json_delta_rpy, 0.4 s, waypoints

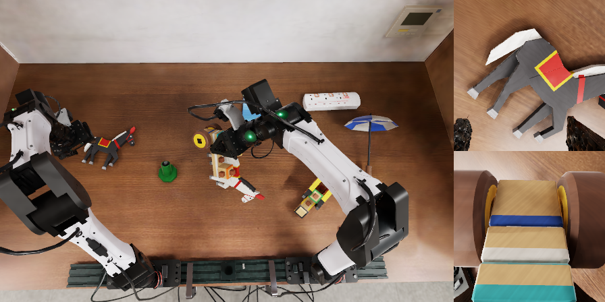R 309 37 196, 1 71 -70, 63 -55 -55, 31. L 372 456 84, 18 -4 -98, 51 -85 13, 67. Camera 14 29 860, 39 -2 -92, -2 -100 1

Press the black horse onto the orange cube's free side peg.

{"right": {"position": {"x": 0.1, "y": 0.0, "z": 0.2}, "grip": 0.00}, "left": {"position": {"x": 20.0, "y": -13.6, "z": 6.3}, "rotation": {"roll": -0.5, "pitch": 3.7, "yaw": 21.9}}}
